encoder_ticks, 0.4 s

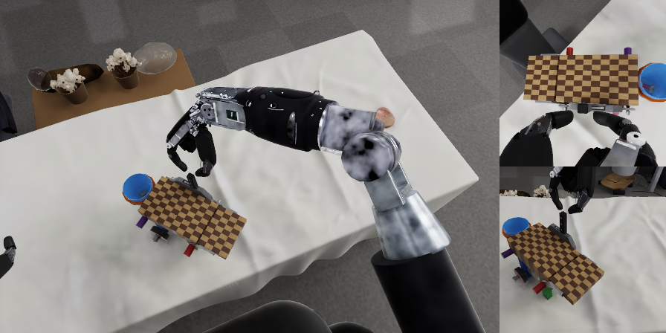R joints -115 -27 117 -54 -69 -14 43, 420 -12 201, -43 25 -87, 72 67 -16, 23, tips 27 20 143, 16 64 141, 2 26 75, -14 30 76, -32 34 79. L joints -73 82 -96 -81 18 18 38, 474 379 134, 79 -13 -60, 61 5 79, 36, tips -16 18 141, -5 77 137, 6 33 70, 22 35 69, 39 39 70. Camera 125 -7 764, 41 -18 -89, -39 -92 1
739,1740,3376,1438,1268,1888,2535,23,27,20,143,16,64,141,2,26,75,-14,30,76,-32,34,79,1222,2986,958,1125,2251,2251,2479,36,-16,18,141,-5,77,137,6,33,70,22,35,69,39,39,70

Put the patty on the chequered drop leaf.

730,1709,3376,1417,1266,1896,2527,29,27,20,143,16,64,141,2,26,75,-14,30,76,-32,34,79,1222,2986,958,1125,2251,2251,2479,40,-16,19,141,-5,77,137,6,33,70,22,35,69,39,39,69
